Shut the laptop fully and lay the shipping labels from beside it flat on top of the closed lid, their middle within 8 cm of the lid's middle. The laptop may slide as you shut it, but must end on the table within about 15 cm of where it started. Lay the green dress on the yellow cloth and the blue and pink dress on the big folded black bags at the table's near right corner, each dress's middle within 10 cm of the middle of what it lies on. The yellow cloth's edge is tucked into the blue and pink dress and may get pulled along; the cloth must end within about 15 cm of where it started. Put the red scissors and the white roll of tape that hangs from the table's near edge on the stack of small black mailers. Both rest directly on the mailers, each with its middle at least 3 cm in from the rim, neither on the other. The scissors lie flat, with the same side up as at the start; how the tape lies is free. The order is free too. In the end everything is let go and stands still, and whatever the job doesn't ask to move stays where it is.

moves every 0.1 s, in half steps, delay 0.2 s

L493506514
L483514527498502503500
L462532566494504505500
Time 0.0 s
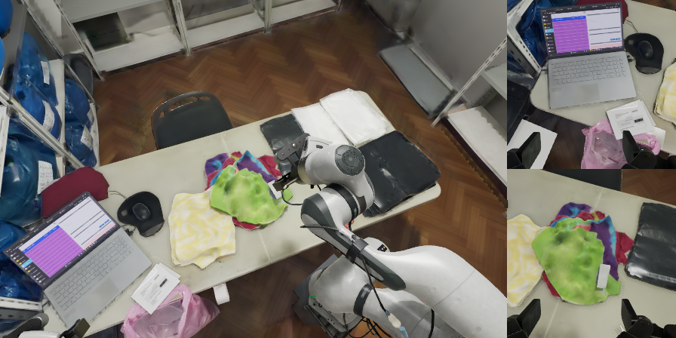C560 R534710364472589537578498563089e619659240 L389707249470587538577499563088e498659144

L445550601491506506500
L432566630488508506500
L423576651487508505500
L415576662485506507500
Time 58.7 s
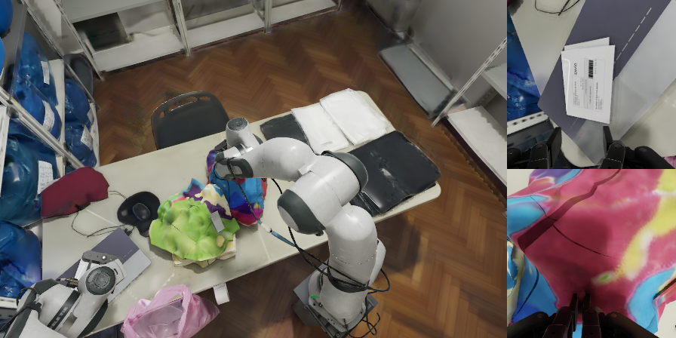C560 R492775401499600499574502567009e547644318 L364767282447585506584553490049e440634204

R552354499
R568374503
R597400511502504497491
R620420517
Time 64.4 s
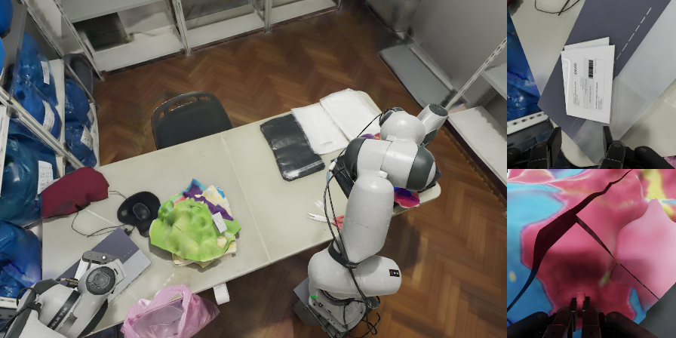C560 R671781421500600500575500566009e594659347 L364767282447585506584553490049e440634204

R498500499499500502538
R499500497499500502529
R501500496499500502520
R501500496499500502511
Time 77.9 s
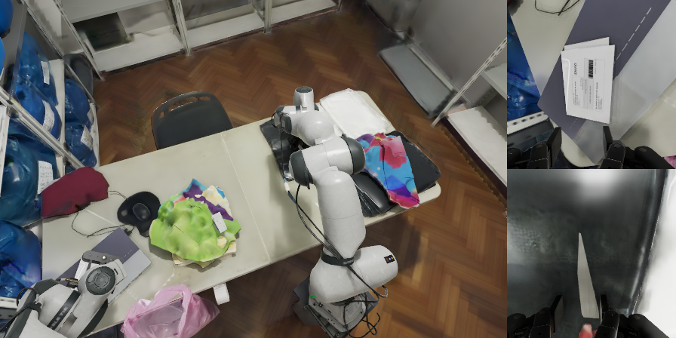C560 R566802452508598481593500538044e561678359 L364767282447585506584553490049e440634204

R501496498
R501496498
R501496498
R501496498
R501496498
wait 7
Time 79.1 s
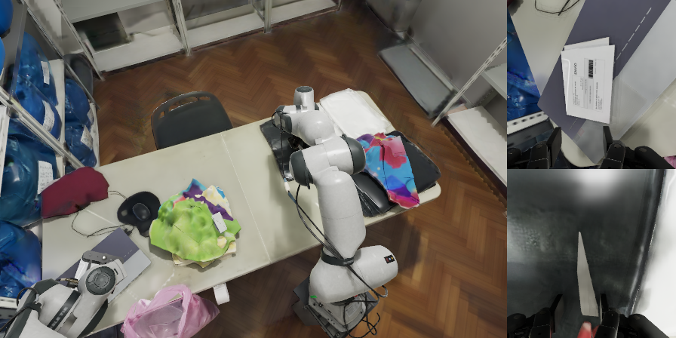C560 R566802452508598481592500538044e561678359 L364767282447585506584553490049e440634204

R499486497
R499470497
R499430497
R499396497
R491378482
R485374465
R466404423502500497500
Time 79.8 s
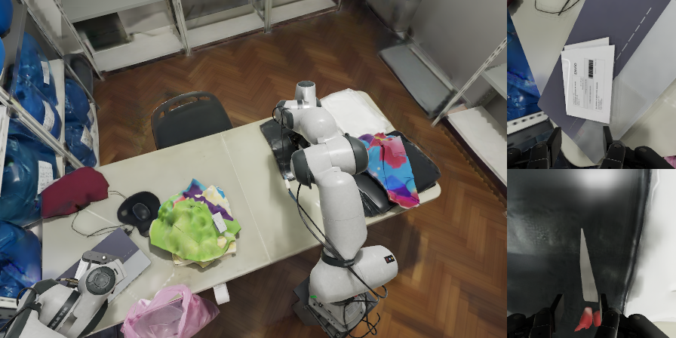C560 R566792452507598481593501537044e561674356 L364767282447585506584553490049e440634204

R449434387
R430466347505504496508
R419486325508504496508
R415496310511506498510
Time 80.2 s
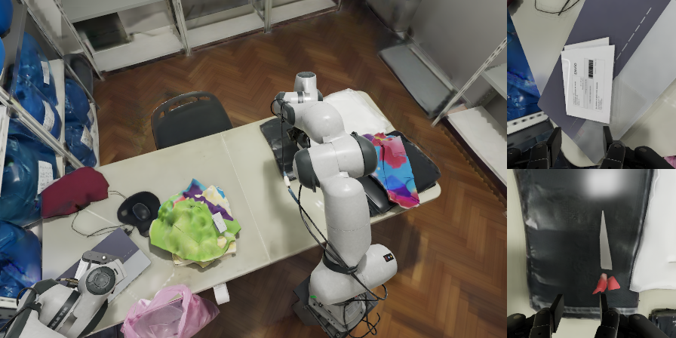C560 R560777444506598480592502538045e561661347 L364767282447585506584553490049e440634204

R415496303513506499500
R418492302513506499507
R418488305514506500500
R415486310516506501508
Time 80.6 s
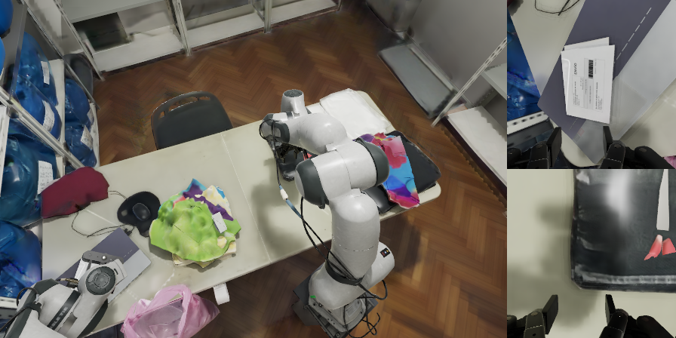C560 R548777421506598481593502537056e559648333 L364767282447585506584553490049e440634204

R414486314516506501500
R414486319515506503507
R415486324517506504500
R414484329517506504508
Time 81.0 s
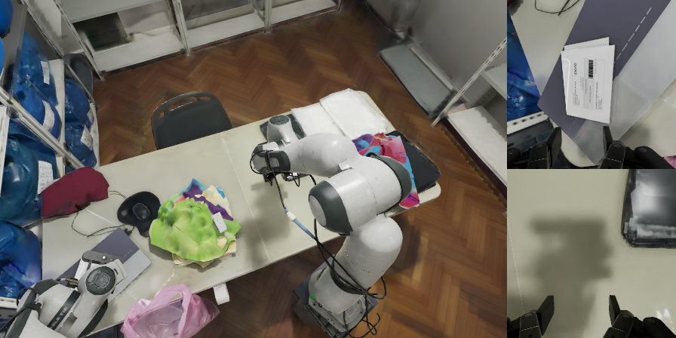C560 R532777389506599484593500536065e564637313 L364767282447585506584553490049e440634204

R415484332517506504500
R413484333517506504507
R411484337517508504500
R408486337515508506508
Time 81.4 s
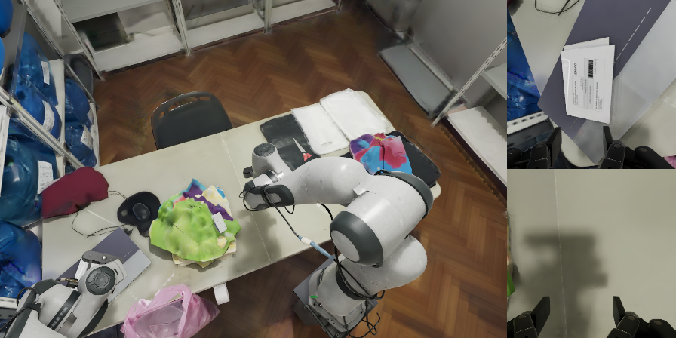C560 R518777360505599487594500535073e571632299 L364767282447585506584553490049e440634204

R404486336514508507500
R402486335513508509507
R400488336513510509500
R399496340512510508507
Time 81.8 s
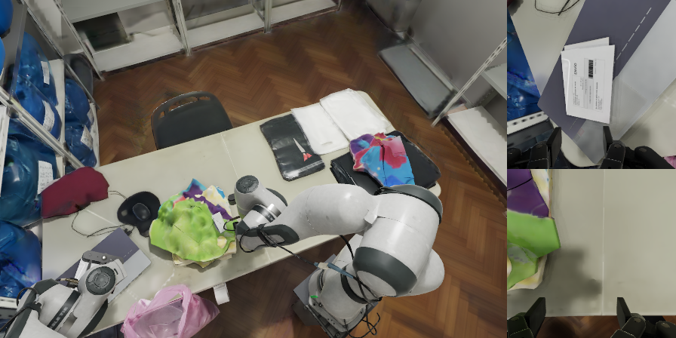C560 R505776334505600493594498535080e575631289 L364767282447585506584553490049e440634204

R398504345512510508500
R401528359507510507505
R403552370504508508500
R403584387499508504500
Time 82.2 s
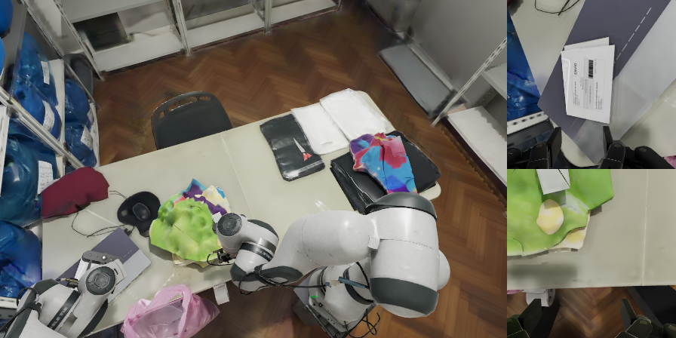C560 R494775311503600498594497533088e576631284 L364767282447585506584553490049e440634204

R404610400498506503500
R404630410496506502500
R405642412494506501500
R416624425493506500500
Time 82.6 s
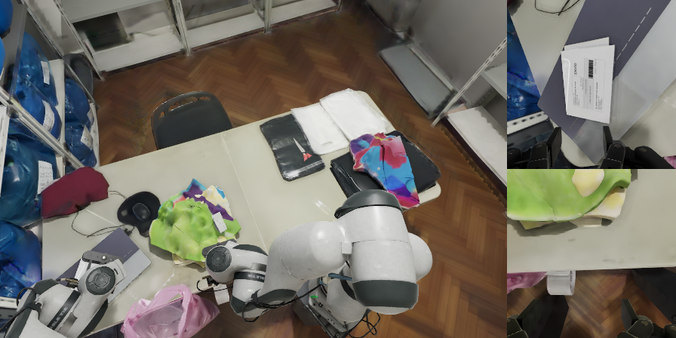C560 R485783294501600502595499532089e565632285 L364767282447585506584553490049e440634204

R426602442493506500500
R441566466494506501500
R452536481498504503500
R461516490499504504500
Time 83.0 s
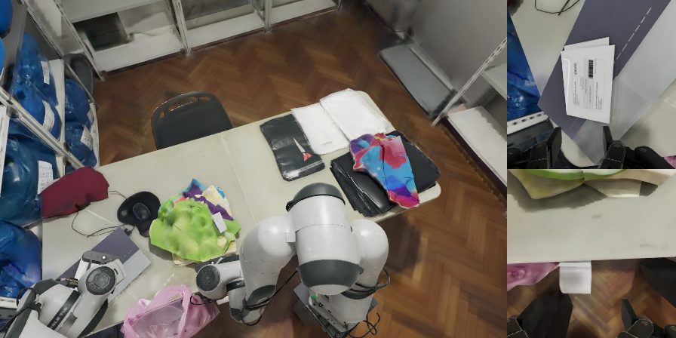C560 R477801282502600501595498532089e542640293 L364767282447585506584553490049e440634204

R466506493501504506500
R470504494501504506500
R473504493499504504500
R478506492
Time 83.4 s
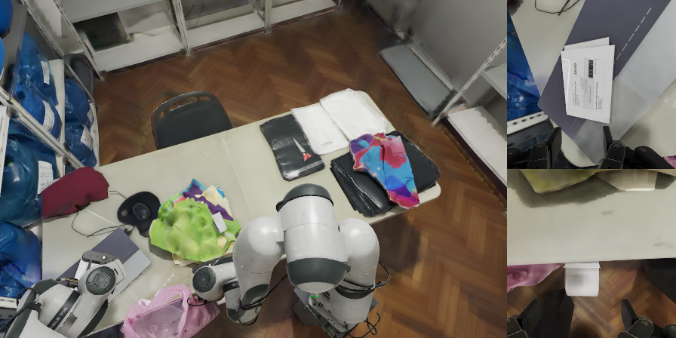C560 R475803281502600500595498531089e537643294 L364767282447585506584553490049e440634204

R485506494
R492506497
R497504498
hold
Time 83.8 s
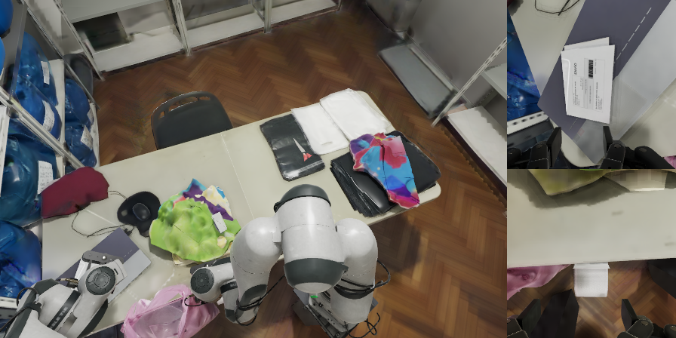C560 R472804281501600500595499530089e536644294 L364767282447585506584553490049e440634204

hold
hold
hold
hold
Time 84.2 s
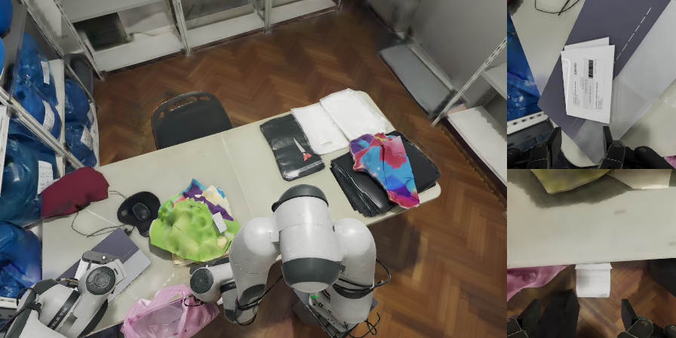C560 R471805280501600500596499530089e535644294 L364767282447585506584553490049e440634204

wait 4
R507504507
R510512514
R515532520
R520552521501498503500
R518566513
R515574503
R511570495
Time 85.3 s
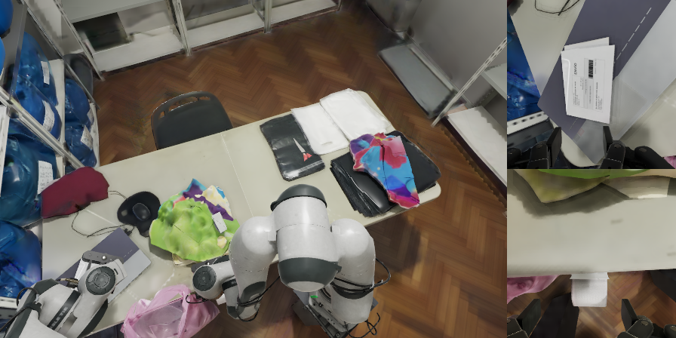C560 R472807284499600501595500530089e533646295 L364767282447585506584553490049e440634204

R503562495
R498550496
R494538498
R494526501
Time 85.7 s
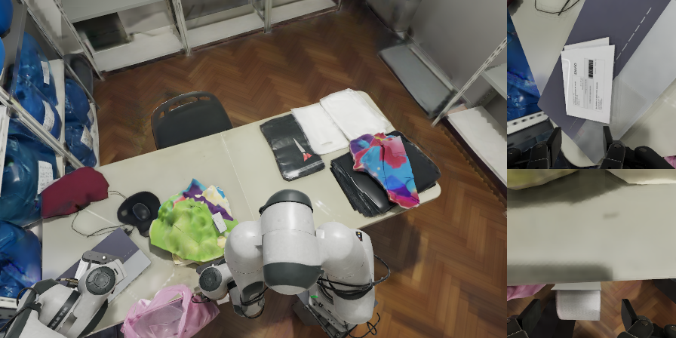C560 R475816284499600500595501531089e526651294 L364767282447585506584553490049e440634204

R494518501
R496512502498502499460
R497508501498502499460
R499508502498502499460
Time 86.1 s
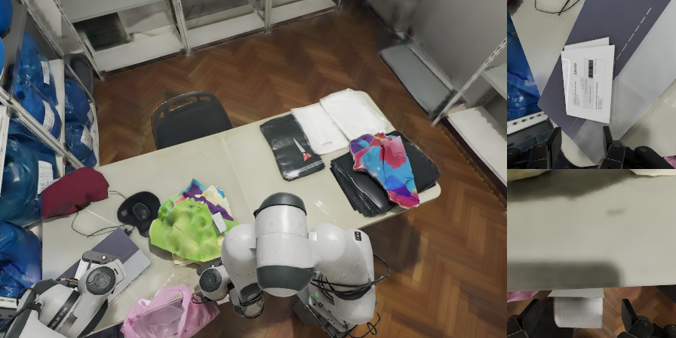C560 R474819283499600500595501531088e523653293 L364767282447585506584553490049e440634204

R499508502499502497460
R500508500499502497460
R500506500499500497460
R503502502499500497460
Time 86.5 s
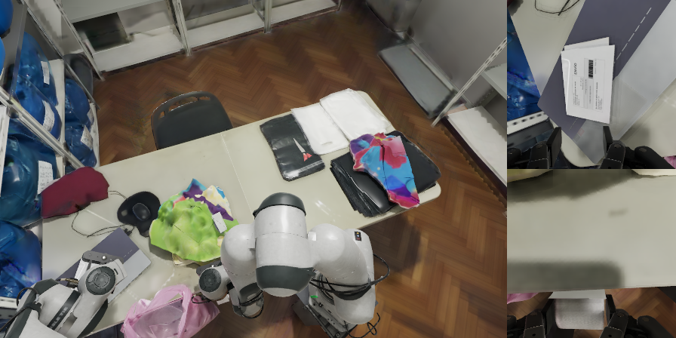C560 R474819283499600500595501530054e523653293 L364767282447585506584553490049e440634204

R503502502499500497460
R503502502499500497460
hold
hold
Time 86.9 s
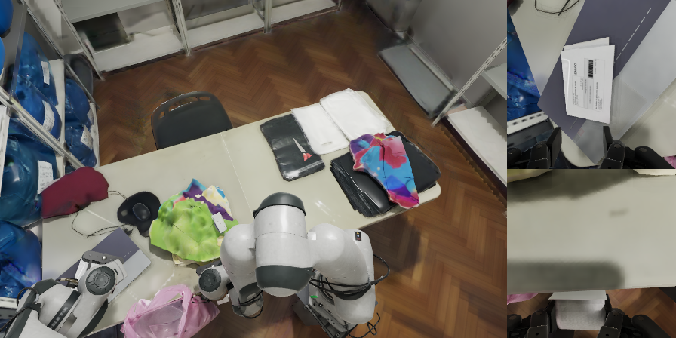C560 R474820283499600500595501530050e523654293 L364767282447585506584553490049e440634204

hold
hold
R503502499
R505502496
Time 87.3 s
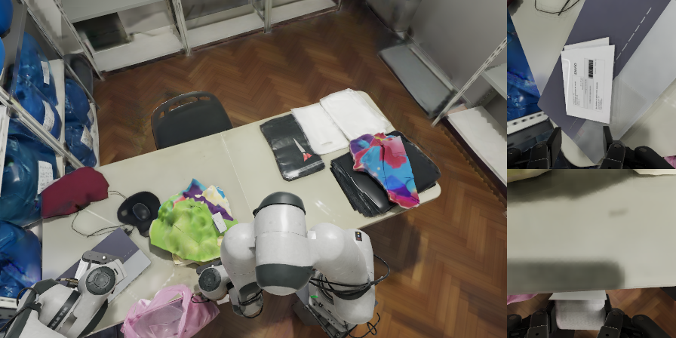C560 R474820283499600500595501530050e523654294 L364767282447585506584553490049e440634204

R507502490
R507502486
R510502478
R512502472
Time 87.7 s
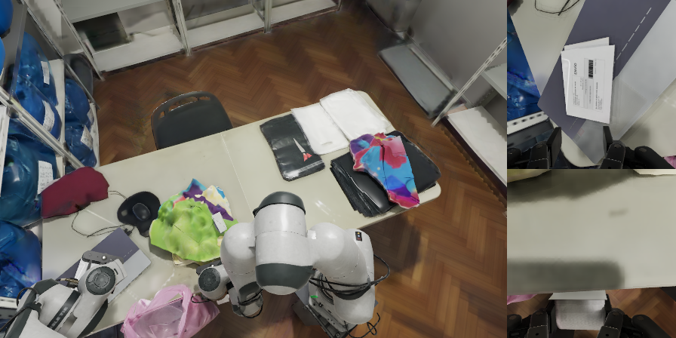C560 R474820283500600500595500530050e523654294 L364767282447585506584553490049e440634204

R516502463
R517502454
R521496444
R523492435
R523466435
R519440448
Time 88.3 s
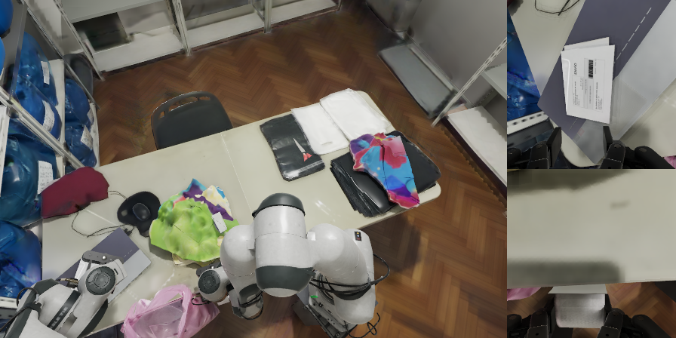C560 R475820281501600500595499531050e523653293 L364767282447585506584553490049e440634204

R515398471
R513362492502504504490
R514328505504502505490
R518308513504500505490
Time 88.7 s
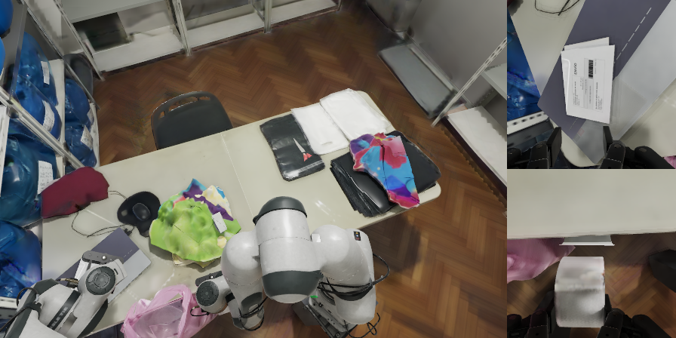C560 R476815272502600499595498531050e527650290 L364767282447585506584553490049e440634204

R522302520504500505490
R523302526505498506490
R521314536505498506490
R515324545505498506490
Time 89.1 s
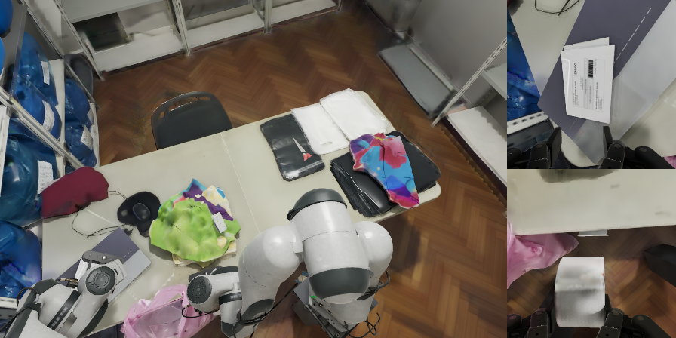C560 R474791272503600498596498529050e548638288 L364767282447585506584553490049e440634204

R513362541503498507490
R509394533503500507490
R506436519
R505466511
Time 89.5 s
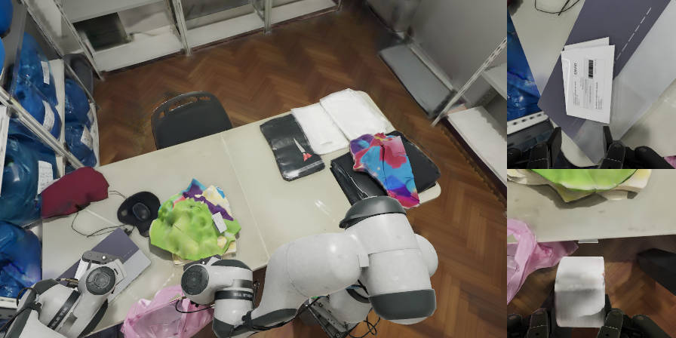C560 R475767277502600500595498530050e570632281 L364767282447585506584553490049e440634204

R503482502
R502490501
R502490501
R502490501
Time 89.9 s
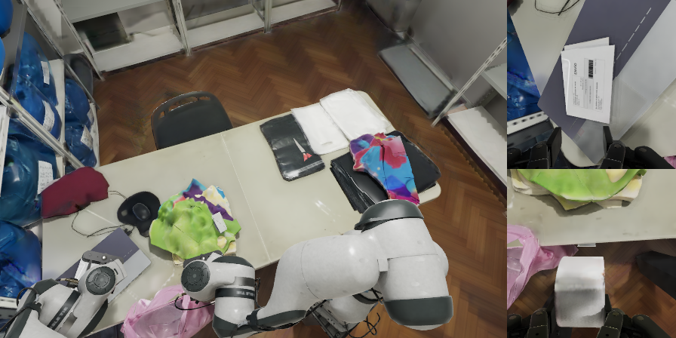C560 R476762279501600501595498530050e575631280 L364767282447585506584553490049e440634204

R502490501
R502492501
R503496499
R506500499
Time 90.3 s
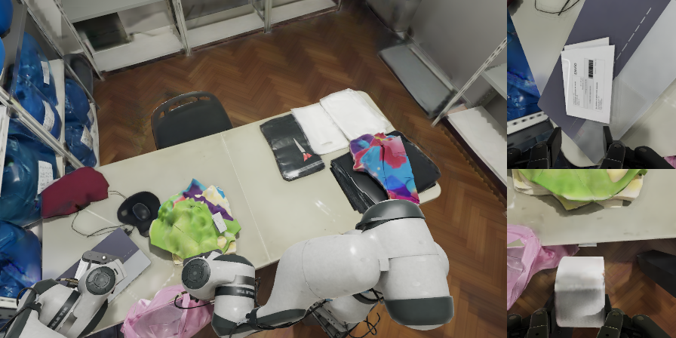C560 R475761279501600500595499530050e576631280 L364767282447585506584553490049e440634204

R505502496
R502502497
hold
hold
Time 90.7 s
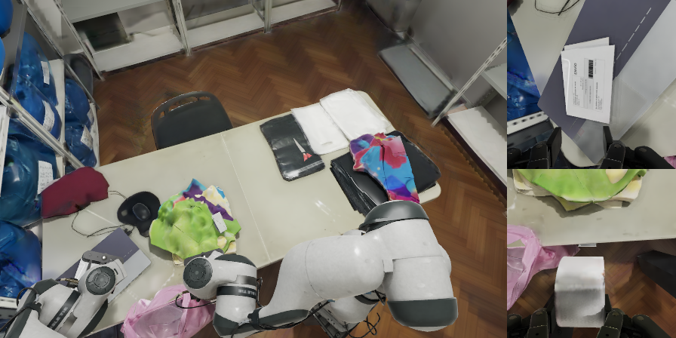C560 R476761279500600500595500530050e577631279 L364767282447585506584553490049e440634204

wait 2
R505502518
R514504536
R534506584500498500490
R550508625
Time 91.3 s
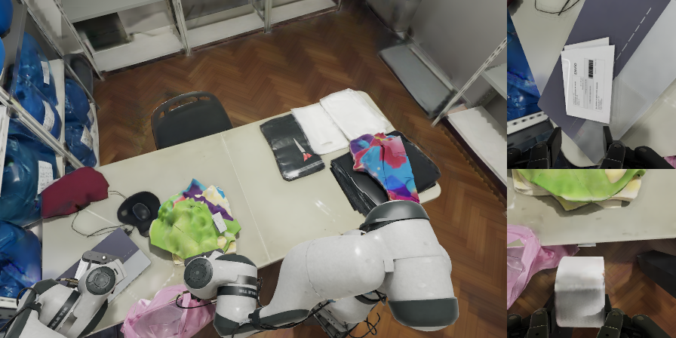C560 R476761280500600500595500530050e578631279 L364767282447585506584553490049e440634204

R565510659501496503490
R574510678
R579510685
R580510687503494502490
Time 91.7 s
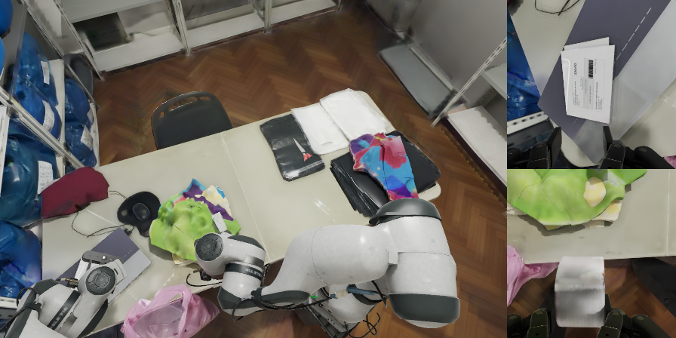C560 R483763297501600498595500530050e581631281 L364767282447585506584553490049e440634204

R580510687506494502490
R579512685506494499490
R579512685506494499490
R576514686506494499490
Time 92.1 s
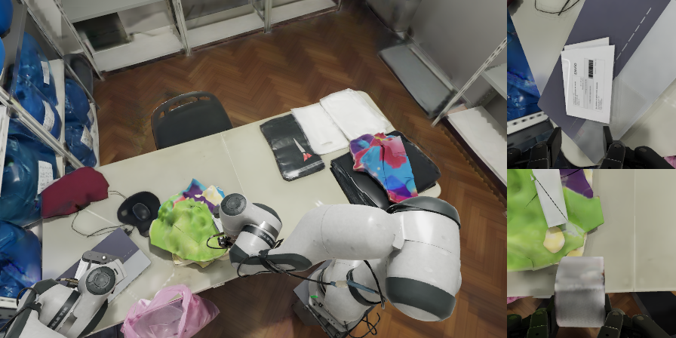C560 R495764324499600497595501531050e584631282 L364767282447585506584553490049e440634204

R573518689504494498490
R570520694505494496490
R568522700503494495490
R569524703505494493490
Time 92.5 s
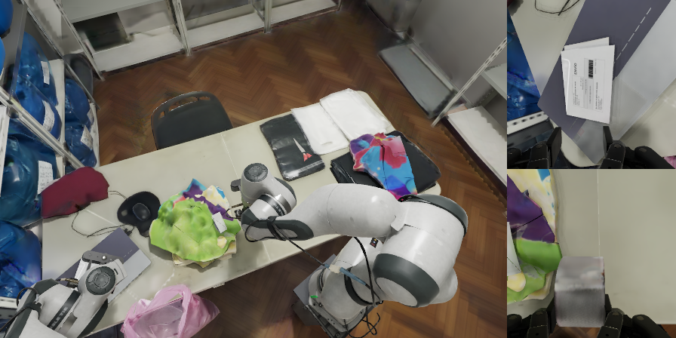C560 R508765349497600498595503532050e583631286 L364767282447585506584553490049e440634204

R571526707503494492490
R573528708503494492490
R573530708503494492490
R571530707500494493490
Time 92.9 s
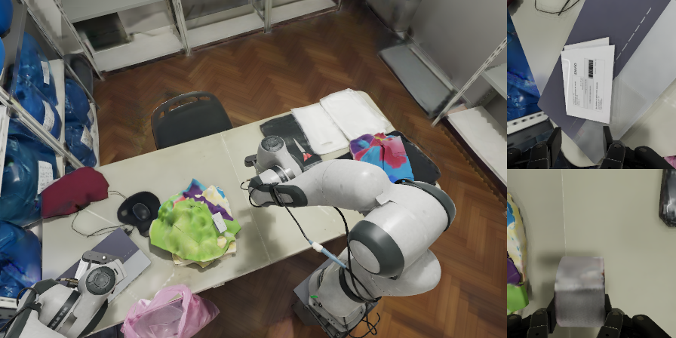C560 R519766376497600499594504534050e577632296 L364767282447585506584553490049e440634204

R569532706500494493490
R570532704497494493490
R572534703497494493490
R572534703496494492490
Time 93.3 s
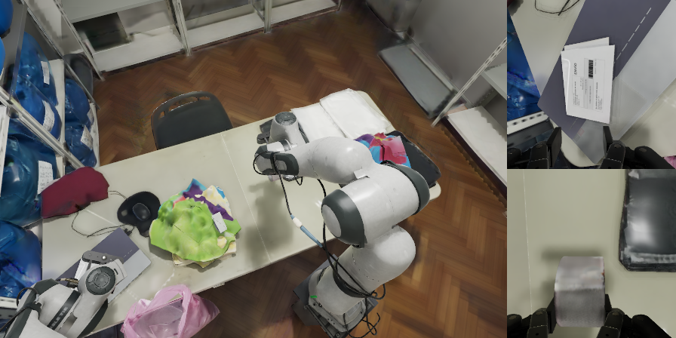C560 R531767404497600502594502535050e568635310 L364767282447585506584553490049e440634204

R568538693495494494490
R564542685495494494490
R549562648496496495490
R533582615495496497490
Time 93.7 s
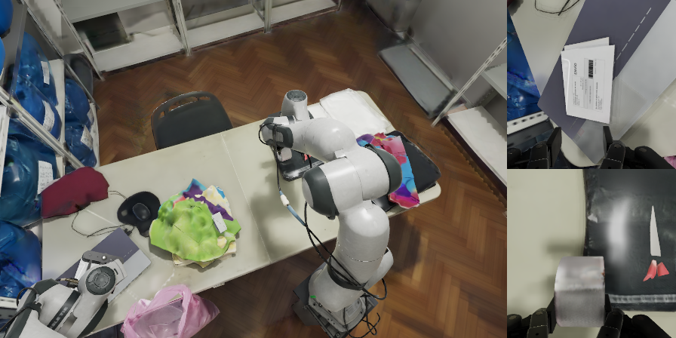C560 R541769427498600502593501537050e562642325 L364767282447585506584553490049e440634204

R513596570495496497490
R502600540494496498490
R496586524
R495568521
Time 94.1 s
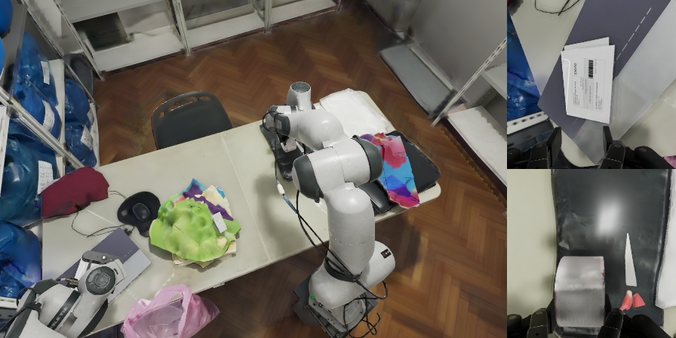C560 R548777445499600501593500538050e558653339 L364767282447585506584553490049e440634204

R498548520
R501534520
R502524518
R503520517
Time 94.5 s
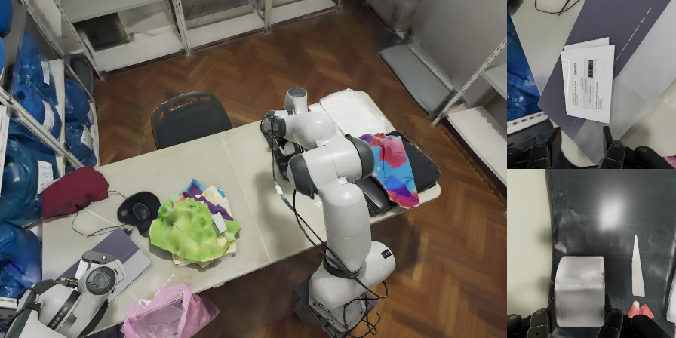C560 R548785445500600499592500538050e556658343 L364767282447585506584553490049e440634204

R501520516500500500530
R501520516500500500530
R501520513500500500530
R503516509500500500522
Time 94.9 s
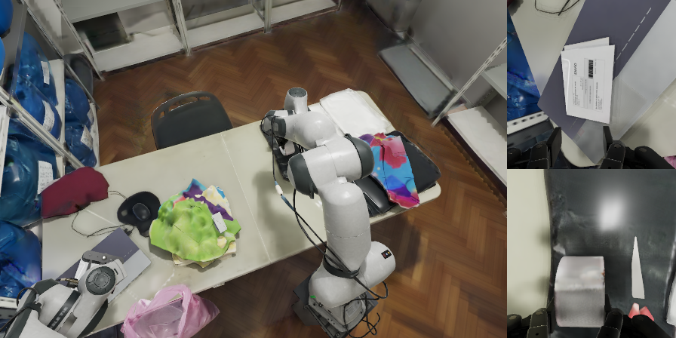C560 R548786446500600500592500538054e557659344 L364767282447585506584553490049e440634204

R501510506500500500514
R501502503500500500505
hold
R499494497
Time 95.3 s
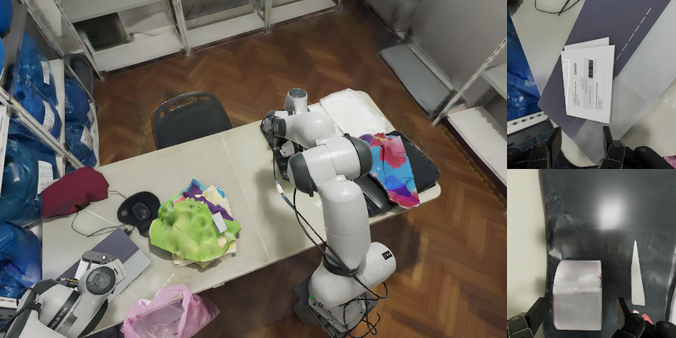C560 R548789448500600500592501538080e557660346 L364767282447585506584553490049e440634204

R501496496
R501496496
R502496494
R502496494
R502496494
R502496494
R502496494
R502496494
R502496494
R502498494
R502498494
R502500494
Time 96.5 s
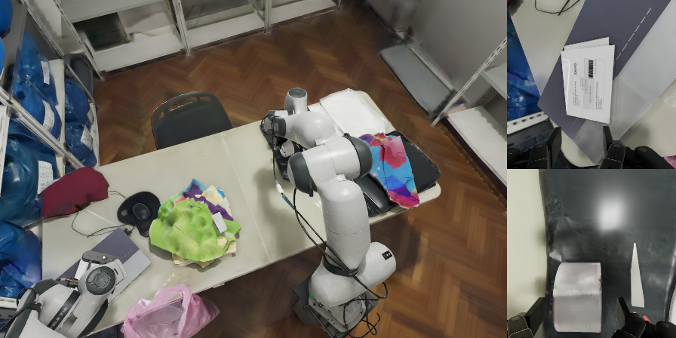C560 R548788448499600500592501538080e557661346 L364767282447585506584553490049e440634204

R501500496
hold
hold
R500486500
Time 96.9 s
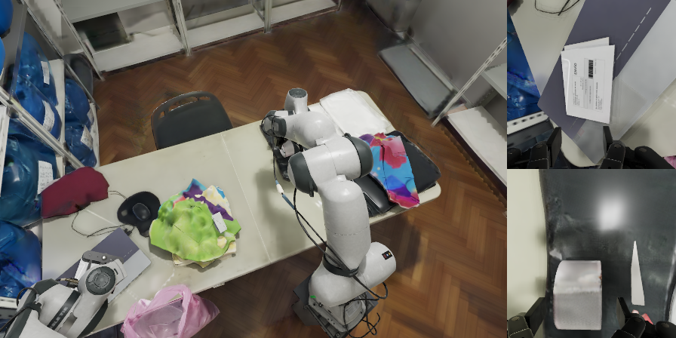C560 R548788448499600500592501538080e557660346 L364767282447585506584553490049e440634204

R500472500
R501436498
R502406497
R512378479
R522362462
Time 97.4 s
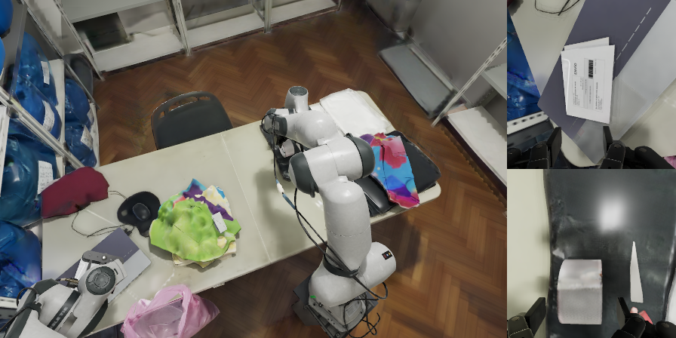C560 R548784448499600500592501539080e558658344 L364767282447585506584553490049e440634204

R530356438
R537356418
R532384422
R525412432
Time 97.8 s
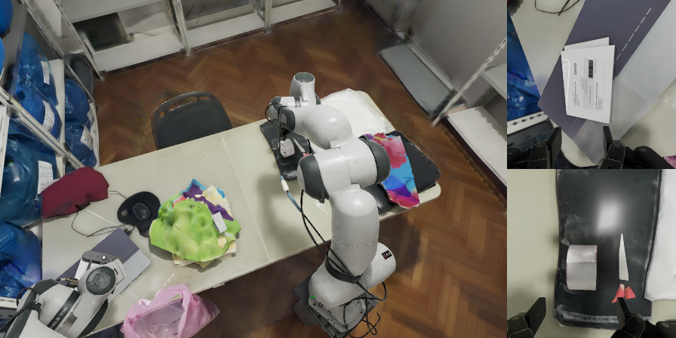C560 R551764444499600500592501540080e562649335 L364767282447585506584553490049e440634204

R513454456
R505484475
R502502489
R501508498499504494500
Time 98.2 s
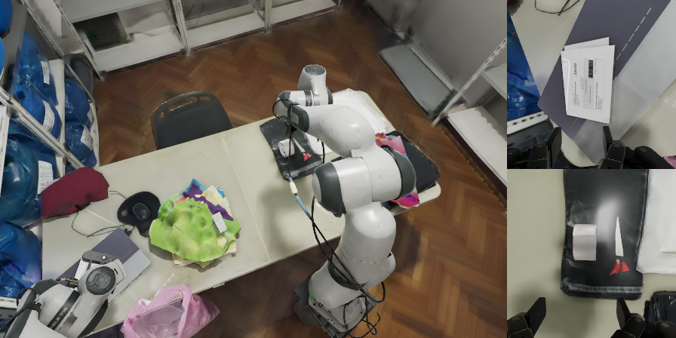C560 R554750435498600500592502540080e568640324 L364767282447585506584553490049e440634204

R502504504501504496500
R500502507501504496500
R500500510
R500500510
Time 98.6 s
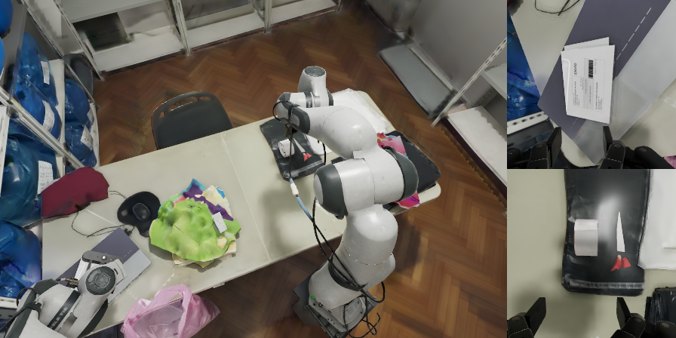C560 R555750433498600499592502540080e568640323 L364767282447585506584553490049e440634204

R502500508
R502502508
R500502510
R499502509
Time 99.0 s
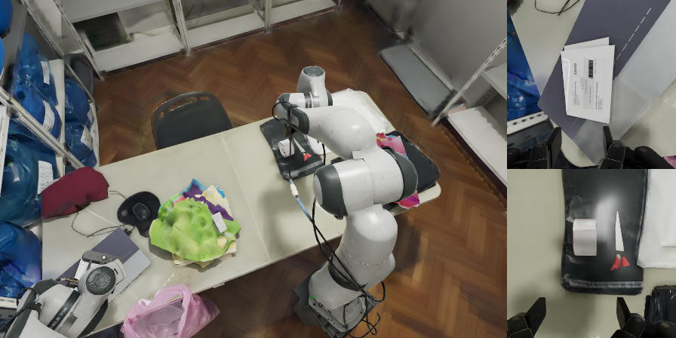C560 R555750433499600499592501538080e568640323 L364767282447585506584553490049e440634204

R499502509
R499502504
hold
hold
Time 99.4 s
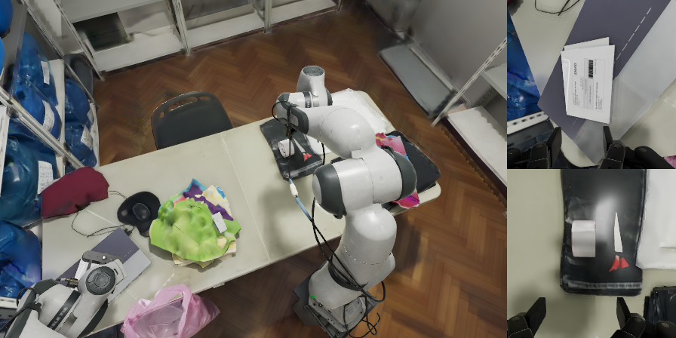C560 R555750434500600499592500538080e567640323 L364767282447585506584553490049e440634204

hold
hold
hold
hold
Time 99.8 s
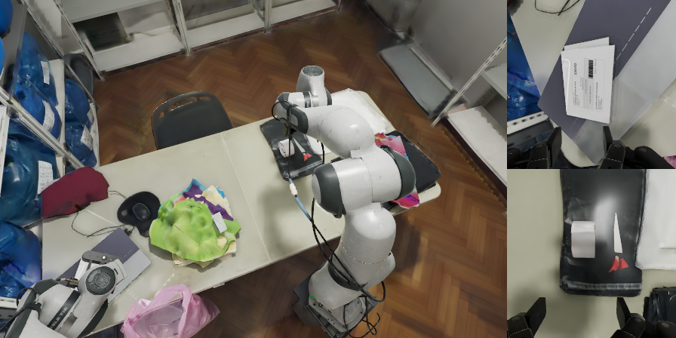C560 R555750435500600499592500538080e567640324 L364767282447585506584553490049e440634204

hold
hold
hold
hold
